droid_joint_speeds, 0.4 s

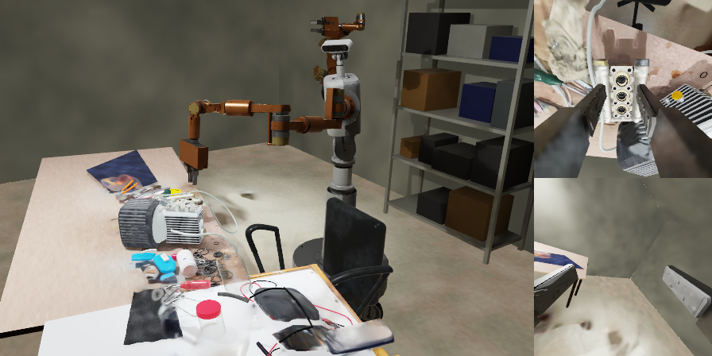R joints 130 18 5 -118 108 126 31, 190 -529 689, 100 3 3, 2 -89 46, 84. L joints -7 17 1 -78 -96 84 122, 656 703 161, 7 7 -100, -64 77 1, 27. Base. Head 56 32. Camera 235 2393 798, 7 -94 -34, -100 -8 0

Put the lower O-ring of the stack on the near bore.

done
